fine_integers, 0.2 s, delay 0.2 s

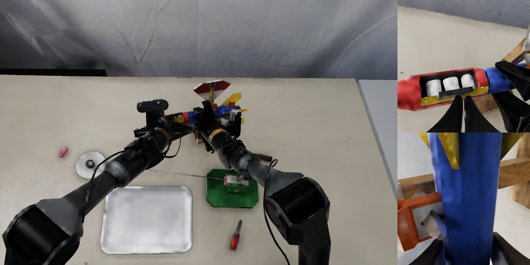R 495 -48 120, 81 36 -47, -47 -9 -88, 39. L 438 33 179, 72 -22 -66, -5 -96 26, 0. Camera -4 -3 926, 48 -5 -88, -2 -100 4
49530,-4772,12026,-17146,12484,-6357,3859,43796,3340,17937,26408,856,11355,0

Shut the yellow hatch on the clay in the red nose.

49522,-4779,12020,-17154,12463,-6373,0,47283,4324,17339,26914,832,10863,0
